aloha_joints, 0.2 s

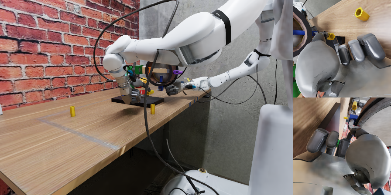R joints -66 -41 -29 -96 35 16 10, 459 -46 99, -1 100 -5, -88 1 47, 0, tips -54 -159 221, -55 -164 221, -30 -140 134, -6 -137 139, 10 -146 127. L joints 34 40 24 -89 -2 38 -66, 454 128 85, -63 -74 -23, 38 -4 -92, 15, tips -55 158 215, -56 184 217, -28 153 120, -7 157 116, 12 161 110. Camera 28 820 242, 52 -83 -22, -85 -53 0
[0.598, 0.698, 0.425, -1.561, -0.034, 0.658, -1.158, 0.16, -0.055, 0.158, 0.215, -0.056, 0.184, 0.217, -0.028, 0.153, 0.120, -0.007, 0.157, 0.116, 0.012, 0.161, 0.110, -1.146, -0.708, -0.504, -1.684, 0.607, 0.288, 0.180, 0.00, -0.054, -0.159, 0.221, -0.055, -0.164, 0.221, -0.030, -0.140, 0.134, -0.006, -0.137, 0.139, 0.010, -0.146, 0.127]

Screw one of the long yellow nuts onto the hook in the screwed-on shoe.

[0.581, 0.676, 0.449, -1.548, -0.060, 0.763, -1.163, 0.00, -0.056, 0.158, 0.215, -0.056, 0.184, 0.217, -0.028, 0.153, 0.120, -0.007, 0.157, 0.116, 0.012, 0.161, 0.110, -1.145, -0.708, -0.504, -1.684, 0.607, 0.288, 0.180, 0.00, -0.054, -0.159, 0.221, -0.055, -0.164, 0.221, -0.030, -0.140, 0.134, -0.006, -0.137, 0.139, 0.010, -0.146, 0.127]
